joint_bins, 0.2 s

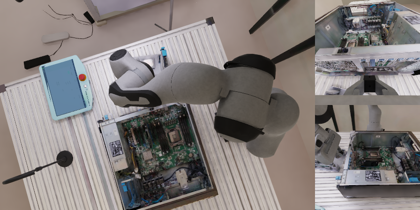R joints -7 21 -3 -122 30 116 -100, 491 -9 149, -29 49 -82, 90 44 -5, 0. Camera 390 69 1169, 1 -8 -100, -99 -17 0

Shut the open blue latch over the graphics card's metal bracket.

127 130 129 128 129 129 126 0
